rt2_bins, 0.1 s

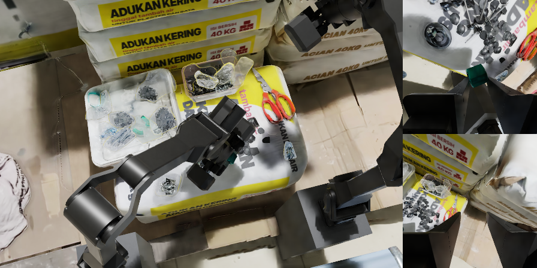R 349 -271 379, 52 0 -85, 37 -90 23, 39. L 183 -62 106, 2 -38 -92, 54 -78 33, 23. Camera -86 79 1025, 35 -9 -93, -25 -97 0

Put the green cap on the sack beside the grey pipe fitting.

0 128 128 128 128 128 128 136 128 128 128 128 129 129 204
